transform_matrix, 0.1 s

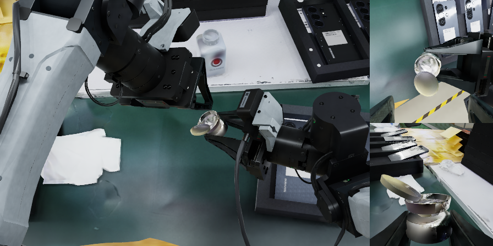R 319 12 178, 38 91 -18, 92 -37 9, 37. L 317 58 265, 9 -46 -89, -32 -85 41, 67. Camera 0 17 764, 49 7 -87, 2 -100 -7
right matrix: -0.017 0.923 0.384 0.319 0.198 -0.374 0.906 0.012 0.980 0.092 -0.177 0.178; gripper: 0.037
left matrix: 0.943 -0.320 0.085 0.317 -0.248 -0.854 -0.458 0.058 0.219 0.410 -0.885 0.265; gripper: 0.067

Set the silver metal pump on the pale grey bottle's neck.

right matrix: -0.160 0.933 0.321 0.318 0.152 -0.298 0.942 0.010 0.975 0.200 -0.094 0.204; gripper: 0.030
left matrix: 0.943 -0.326 0.070 0.316 -0.259 -0.847 -0.464 0.046 0.211 0.419 -0.883 0.264; gripper: 0.066
